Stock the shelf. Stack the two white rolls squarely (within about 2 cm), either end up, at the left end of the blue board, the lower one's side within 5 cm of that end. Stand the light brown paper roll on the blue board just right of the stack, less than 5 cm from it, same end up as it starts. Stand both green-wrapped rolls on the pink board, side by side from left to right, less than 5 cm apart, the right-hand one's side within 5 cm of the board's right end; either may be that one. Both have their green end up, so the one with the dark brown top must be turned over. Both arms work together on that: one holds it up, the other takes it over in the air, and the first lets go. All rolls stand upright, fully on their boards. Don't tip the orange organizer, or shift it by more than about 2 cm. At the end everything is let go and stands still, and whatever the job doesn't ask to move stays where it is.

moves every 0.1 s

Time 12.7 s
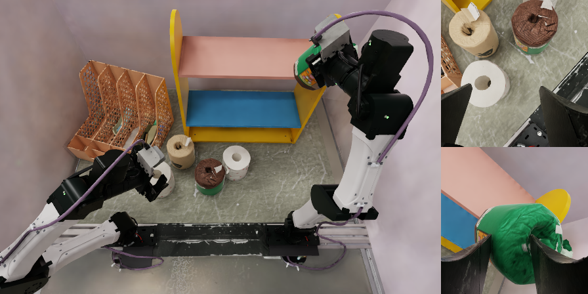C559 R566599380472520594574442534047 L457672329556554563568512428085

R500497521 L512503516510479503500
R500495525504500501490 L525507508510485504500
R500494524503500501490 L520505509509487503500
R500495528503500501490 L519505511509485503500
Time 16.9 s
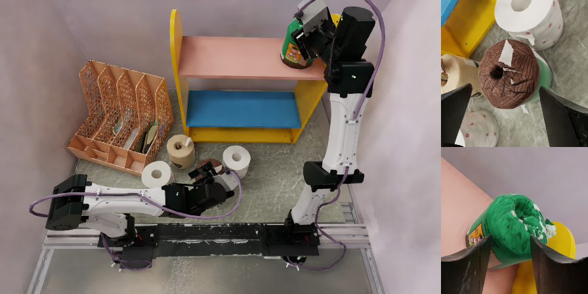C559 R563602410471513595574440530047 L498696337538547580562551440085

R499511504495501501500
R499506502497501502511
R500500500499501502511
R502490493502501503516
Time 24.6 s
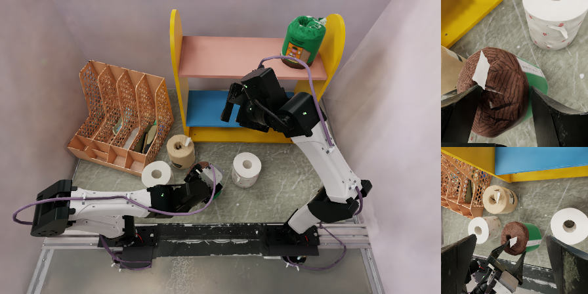C559 R515640360469565569592540504088 L494699337548543577575525439061

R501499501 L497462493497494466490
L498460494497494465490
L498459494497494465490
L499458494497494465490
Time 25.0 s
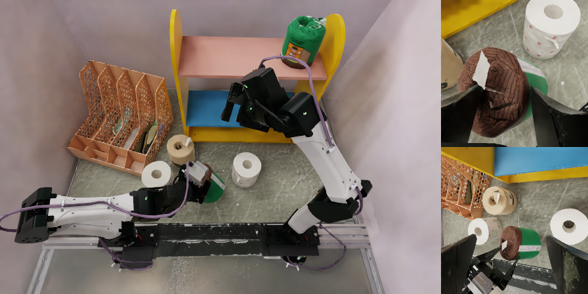C559 R515640361469565570592540503088 L490694334554534577582502442061

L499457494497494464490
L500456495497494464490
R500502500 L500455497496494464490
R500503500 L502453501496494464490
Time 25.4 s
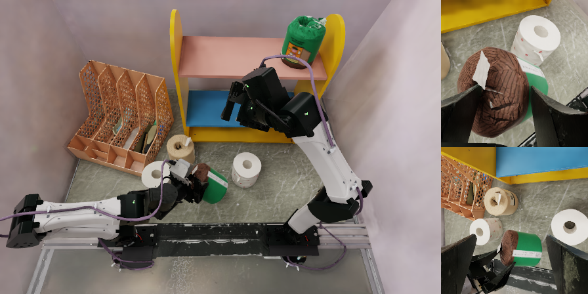C559 R515639361469564570591541503088 L488688332558524578581478446061

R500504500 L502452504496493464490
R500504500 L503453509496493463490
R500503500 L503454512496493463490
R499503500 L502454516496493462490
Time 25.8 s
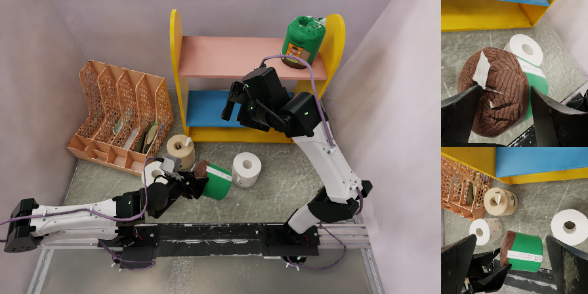C559 R515639361469564570591540503088 L488684334558514580576455453061

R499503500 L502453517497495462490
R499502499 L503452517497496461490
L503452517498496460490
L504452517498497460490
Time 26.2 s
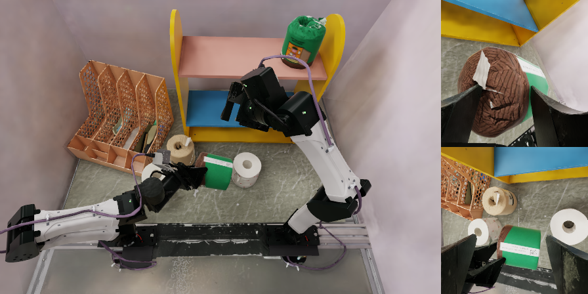C559 R515640361470565570592540503088 L487680340554505584565435461061

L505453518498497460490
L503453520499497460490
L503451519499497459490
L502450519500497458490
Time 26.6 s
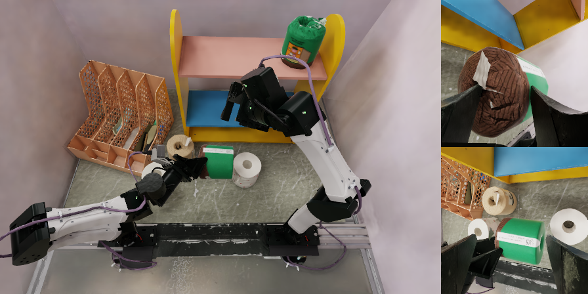C559 R515640361470565569592540503088 L488678347550498587549418470061

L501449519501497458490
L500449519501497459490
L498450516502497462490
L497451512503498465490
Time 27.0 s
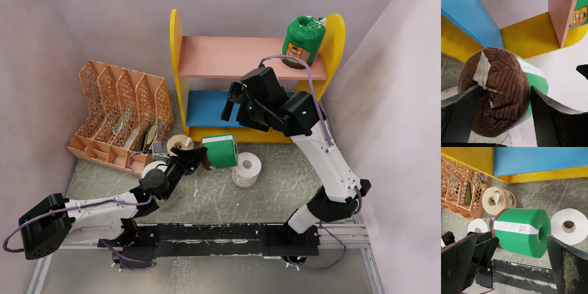C559 R515640361470565569592540503088 L488676353544491590529407477061

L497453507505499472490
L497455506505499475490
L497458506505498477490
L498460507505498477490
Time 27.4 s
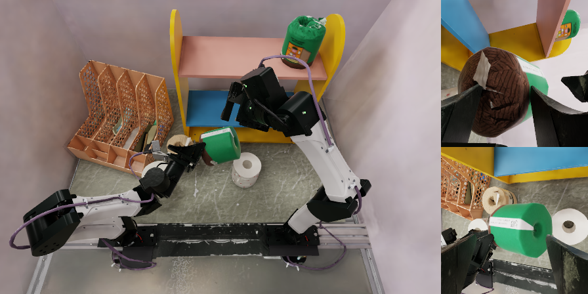C559 R515640361470565569592540503088 L488673356541487590516404479061

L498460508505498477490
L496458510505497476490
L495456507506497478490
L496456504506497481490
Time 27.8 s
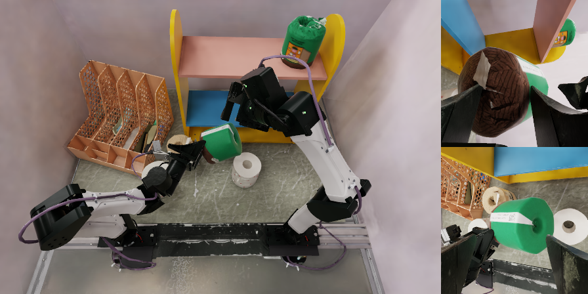C559 R515640361470565569592540503088 L489674358539486591508402481061

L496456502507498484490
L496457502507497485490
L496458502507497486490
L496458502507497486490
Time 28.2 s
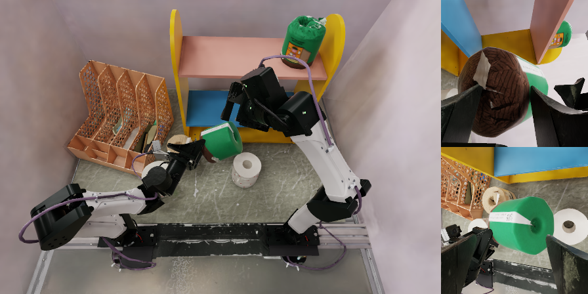C559 R515640361470565570592540503088 L489672358538484591505402481061

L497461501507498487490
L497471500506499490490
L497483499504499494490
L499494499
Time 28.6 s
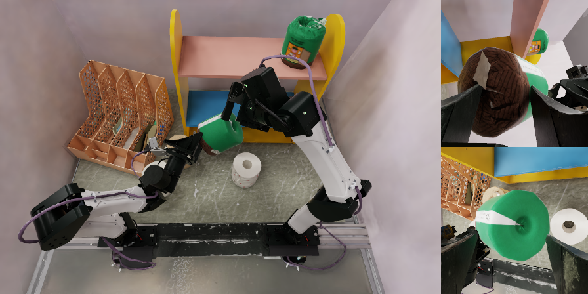C559 R515639361470565570592540503088 L487663359533475591495403475061

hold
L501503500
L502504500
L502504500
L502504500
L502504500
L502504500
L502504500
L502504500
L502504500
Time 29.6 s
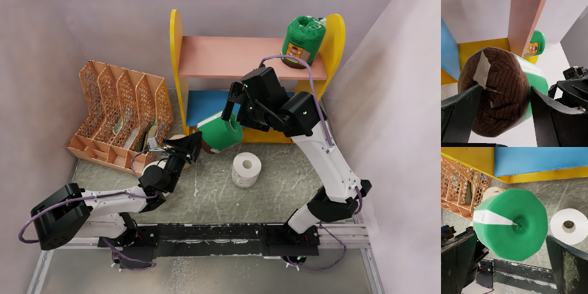C559 R515639361470565570592540503088 L487662359533474591494403475061

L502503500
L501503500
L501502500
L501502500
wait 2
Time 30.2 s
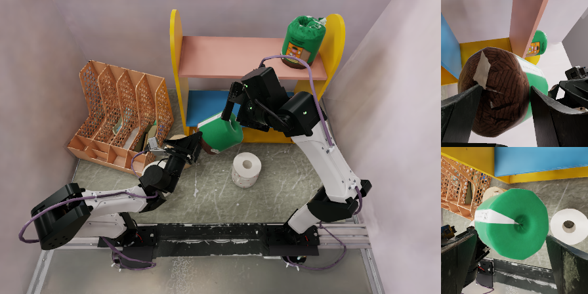C559 R515639361470565570592540503088 L487663359533475591495403475061

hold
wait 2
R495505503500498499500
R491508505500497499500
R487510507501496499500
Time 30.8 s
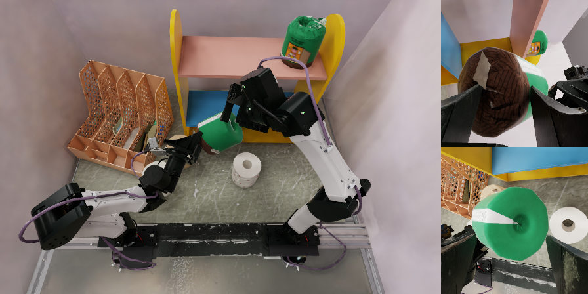C559 R515642361470567568592539502088 L487663359533475591495403475061

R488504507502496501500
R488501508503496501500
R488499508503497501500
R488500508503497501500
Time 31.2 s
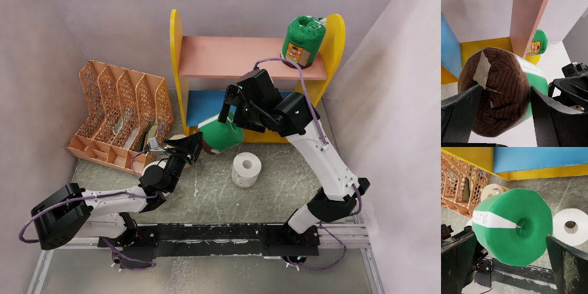C559 R513643362469567568592539504088 L487663359533475591495403475061

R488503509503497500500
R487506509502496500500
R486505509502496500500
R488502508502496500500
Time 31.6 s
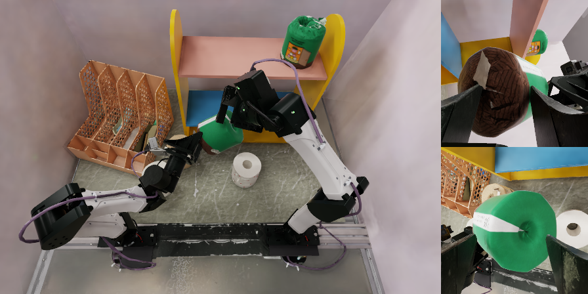C559 R511645363467567567592539506088 L487663359533475591495403475061

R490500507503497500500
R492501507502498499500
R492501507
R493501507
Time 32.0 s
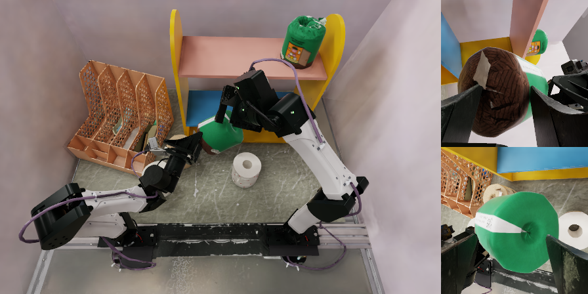C559 R510645363467566567592539507088 L487663359533475591495403475061

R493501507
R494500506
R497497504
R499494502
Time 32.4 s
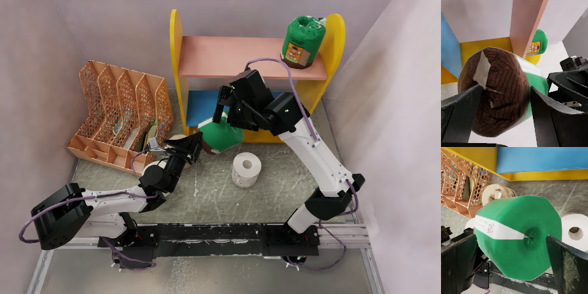C559 R508646364467567567592538508088 L487663359533475591495403475061

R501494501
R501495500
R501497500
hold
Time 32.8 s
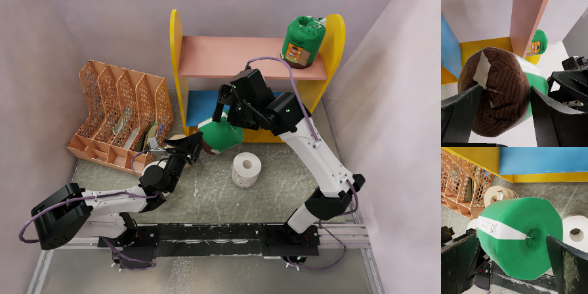C559 R508645364466566567592539509088 L487663359533475591495403475061

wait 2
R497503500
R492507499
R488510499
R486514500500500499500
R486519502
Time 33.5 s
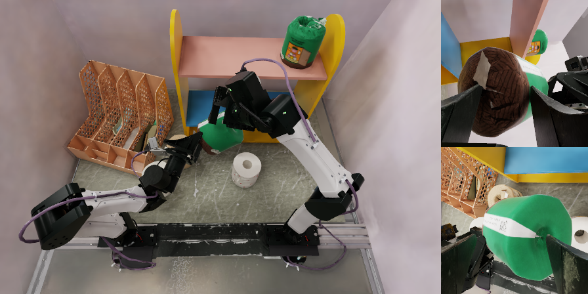C559 R505646363464564568591539512088 L487663359533475591495403475061

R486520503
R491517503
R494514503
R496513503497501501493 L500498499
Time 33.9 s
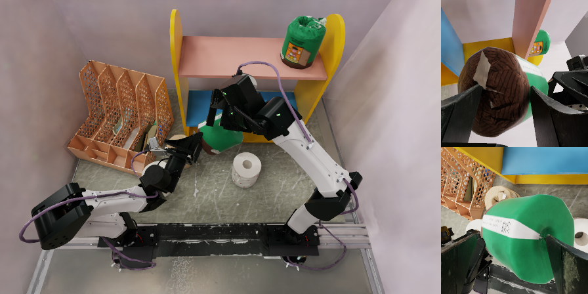C559 R504648364466564569593536511087 L487664359533476591497403476061

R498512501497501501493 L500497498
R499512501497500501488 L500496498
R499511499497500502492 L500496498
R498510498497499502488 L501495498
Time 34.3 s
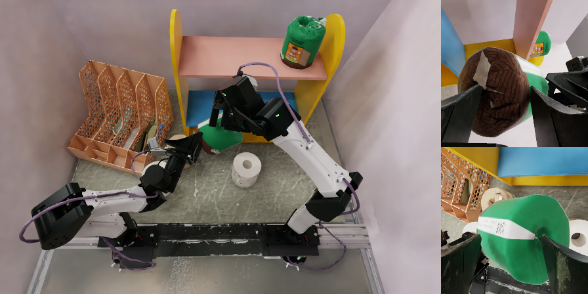C559 R505649365469564570593535510075 L487664359532477592498403476061

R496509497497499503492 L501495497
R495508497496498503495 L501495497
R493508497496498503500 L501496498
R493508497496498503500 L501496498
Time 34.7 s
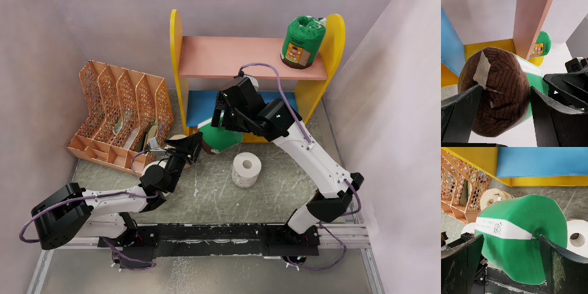C559 R506649365469564570593535509069 L487664359532476592498403476061

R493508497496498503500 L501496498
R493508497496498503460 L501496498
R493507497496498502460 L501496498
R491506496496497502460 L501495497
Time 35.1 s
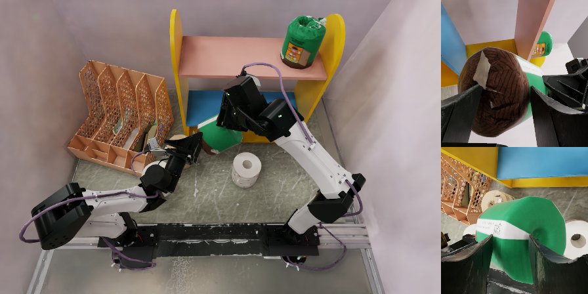C559 R506649365469563571593537508042 L487665360532477592498403477061

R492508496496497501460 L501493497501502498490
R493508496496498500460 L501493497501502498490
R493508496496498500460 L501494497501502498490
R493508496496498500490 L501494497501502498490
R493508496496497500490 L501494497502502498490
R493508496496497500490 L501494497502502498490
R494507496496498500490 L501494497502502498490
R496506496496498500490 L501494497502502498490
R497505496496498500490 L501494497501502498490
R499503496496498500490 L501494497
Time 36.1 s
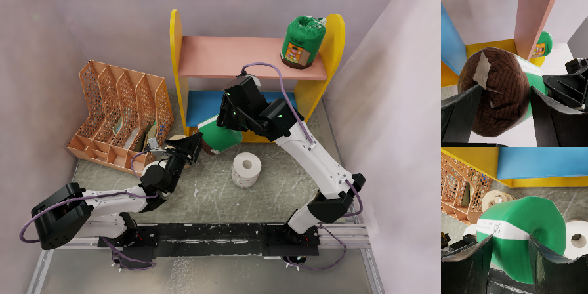C559 R506649365468563571593537509042 L487665360532477592498403477061

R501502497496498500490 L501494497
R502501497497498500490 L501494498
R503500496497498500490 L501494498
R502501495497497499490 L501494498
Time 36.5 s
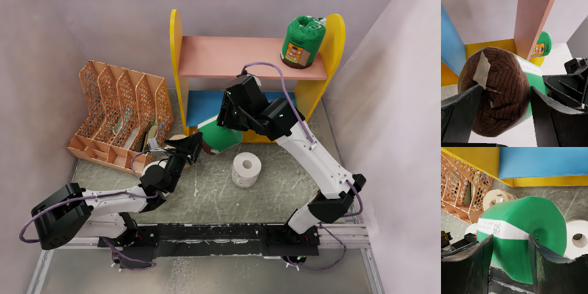C559 R506648365467563570592538509042 L487665360532477592497403477060

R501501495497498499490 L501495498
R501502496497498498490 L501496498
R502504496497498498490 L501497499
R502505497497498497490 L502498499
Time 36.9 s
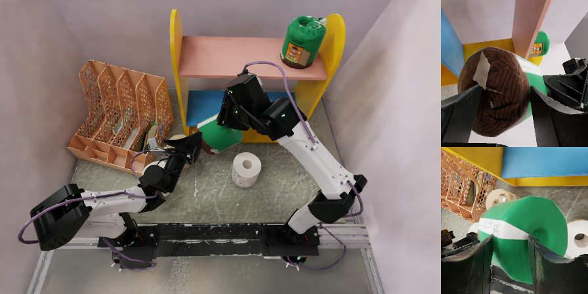C559 R506647365465563570591540510041 L487664359532476592497403476060

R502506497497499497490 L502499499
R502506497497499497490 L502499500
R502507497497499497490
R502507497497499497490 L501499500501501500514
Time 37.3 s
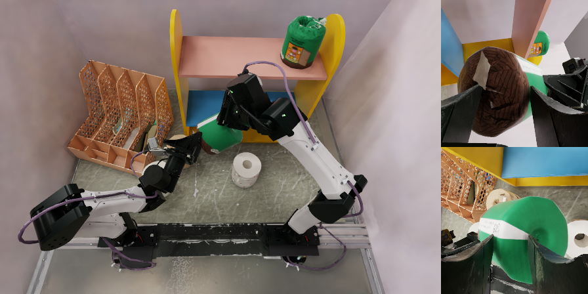C559 R506647365465563570591540510041 L487664359533476591496403476060

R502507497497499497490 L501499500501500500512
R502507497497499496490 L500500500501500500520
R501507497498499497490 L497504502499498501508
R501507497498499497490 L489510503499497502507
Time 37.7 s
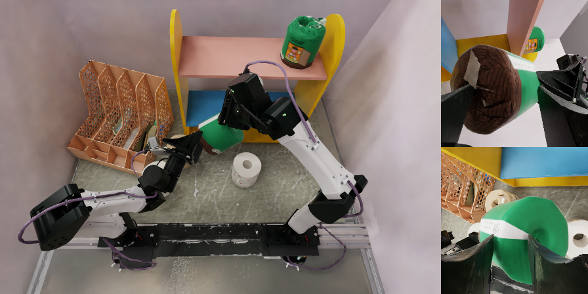C559 R507647365466563570591540509040 L488662358535473590493404474081

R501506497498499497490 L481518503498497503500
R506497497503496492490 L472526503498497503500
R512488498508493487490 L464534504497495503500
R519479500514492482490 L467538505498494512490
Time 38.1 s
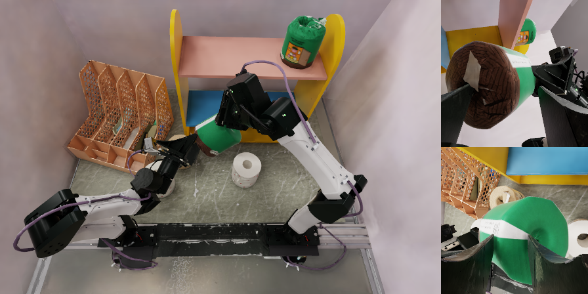C559 R504646364461562568590540516040 L484661354541467585486406470081

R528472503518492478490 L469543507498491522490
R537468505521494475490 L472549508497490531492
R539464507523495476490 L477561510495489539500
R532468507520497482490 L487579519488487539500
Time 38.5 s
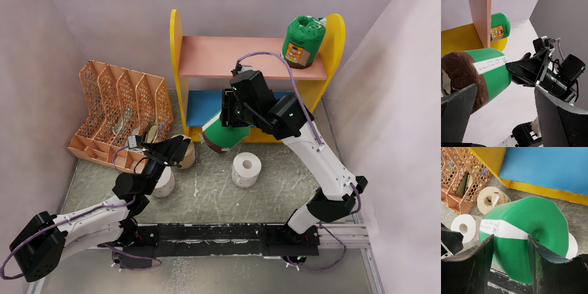C559 R508641363463559572593521530040 L475650348544452576486413453072

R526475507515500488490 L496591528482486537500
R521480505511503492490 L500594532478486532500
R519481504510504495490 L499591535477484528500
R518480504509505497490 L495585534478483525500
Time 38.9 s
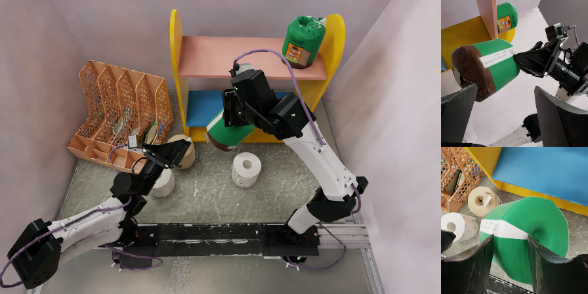C559 R510640364464559573593513535040 L477654347550457575495412453072

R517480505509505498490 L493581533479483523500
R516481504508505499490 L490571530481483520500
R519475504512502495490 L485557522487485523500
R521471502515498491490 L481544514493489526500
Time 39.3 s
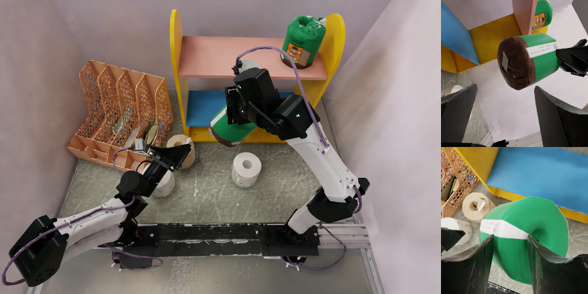C559 R513636365467554578594508534039 L476668352551473582513409462072

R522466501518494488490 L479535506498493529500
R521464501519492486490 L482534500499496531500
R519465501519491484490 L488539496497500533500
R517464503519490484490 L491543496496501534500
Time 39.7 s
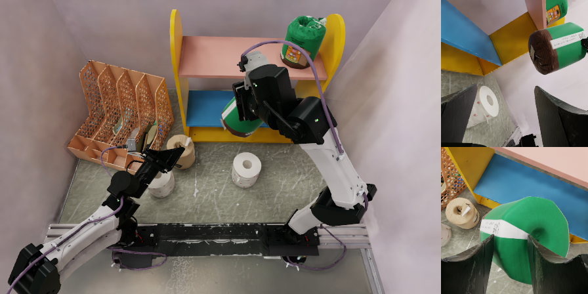C559 R520626365468545583591489541039 L470671350553478582534417456072

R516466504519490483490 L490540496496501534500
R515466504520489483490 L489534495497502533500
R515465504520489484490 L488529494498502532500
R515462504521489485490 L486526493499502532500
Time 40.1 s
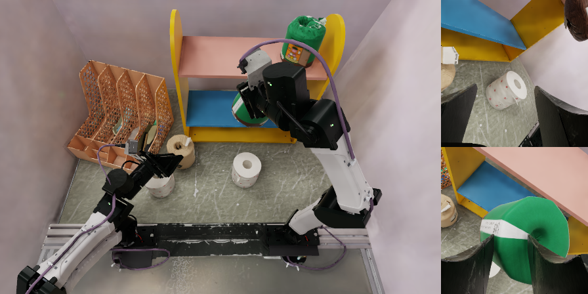C559 R525618364465537586582467547039 L467677348560491580554432451072

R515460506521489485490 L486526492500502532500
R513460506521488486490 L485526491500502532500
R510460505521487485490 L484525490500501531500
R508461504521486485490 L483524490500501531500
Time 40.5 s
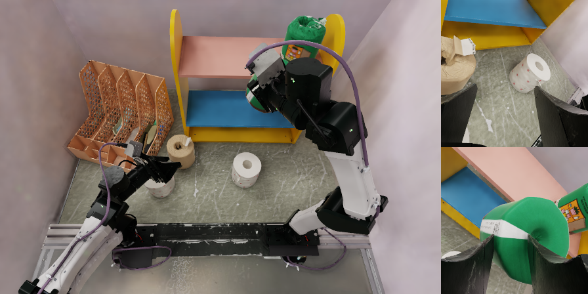C559 R531609365463527589571446546039 L464681345564504577568451445072

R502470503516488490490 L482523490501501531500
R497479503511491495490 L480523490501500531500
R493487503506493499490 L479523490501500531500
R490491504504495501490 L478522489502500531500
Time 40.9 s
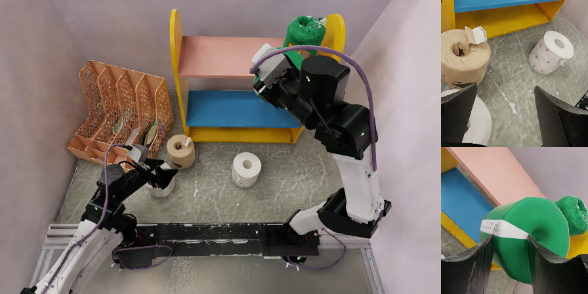C559 R534604365460522589564437544039 L461686343565516575576474440072

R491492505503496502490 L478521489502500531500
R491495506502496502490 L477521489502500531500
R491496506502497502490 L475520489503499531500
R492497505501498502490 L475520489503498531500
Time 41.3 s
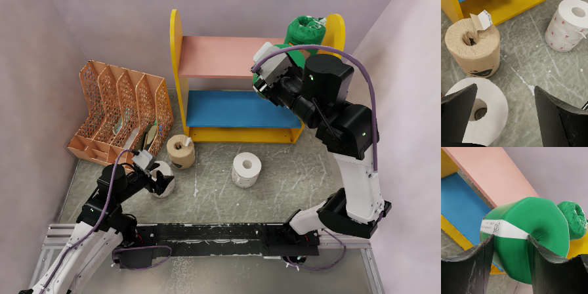C559 R533602365457519588563436544039 L457690340563528572576497435072

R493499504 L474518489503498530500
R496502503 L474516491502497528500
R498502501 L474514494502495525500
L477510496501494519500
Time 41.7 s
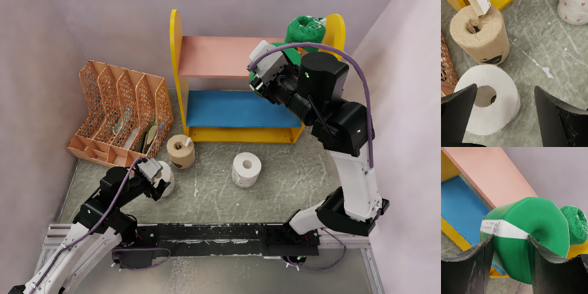C559 R531602367456519588563436545039 L455694337559538571572516432072

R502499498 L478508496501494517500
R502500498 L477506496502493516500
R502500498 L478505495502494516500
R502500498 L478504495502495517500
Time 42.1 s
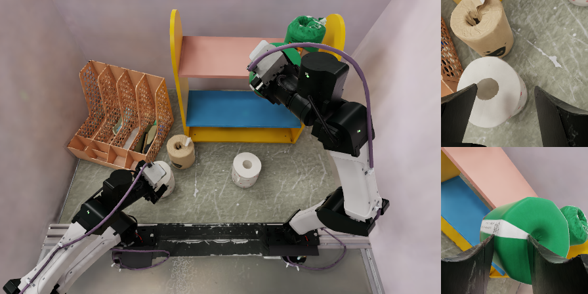C559 R531602367456519588563436545039 L453697335556543571568526431072

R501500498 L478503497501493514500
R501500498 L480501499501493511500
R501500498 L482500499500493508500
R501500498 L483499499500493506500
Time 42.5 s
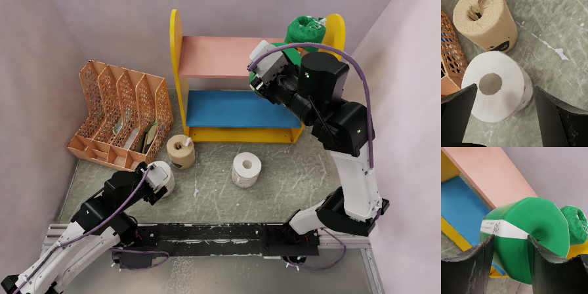C559 R531602367456519588563437545039 L452698335553545572566532432072

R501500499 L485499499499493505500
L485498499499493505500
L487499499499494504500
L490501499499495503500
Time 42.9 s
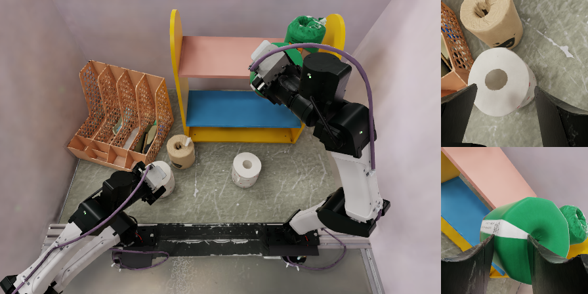C559 R532602366456518588563437545039 L449696335549547574567534434072

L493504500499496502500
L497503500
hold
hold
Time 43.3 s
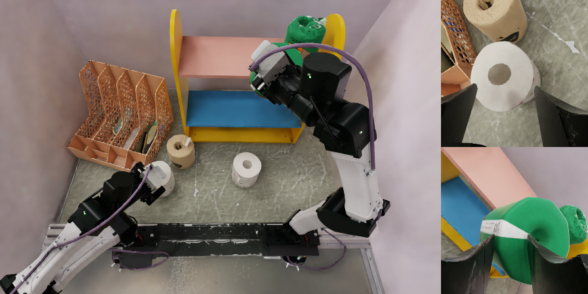C559 R532602366456518588563437545039 L448697335546548575568535436072

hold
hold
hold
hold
